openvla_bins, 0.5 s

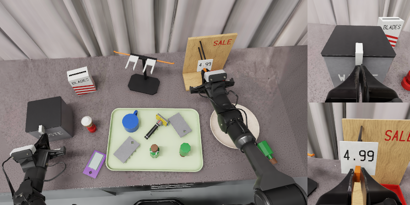R 194 -112 804, -20 -76 62, 98 -20 7, 9. L -388 129 765, -17 -66 73, 98 -18 6, 0. Camera 848, -2 -46 -89

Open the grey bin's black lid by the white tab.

129 132 116 65 141 124 20 123 108 101 120 129 124 0
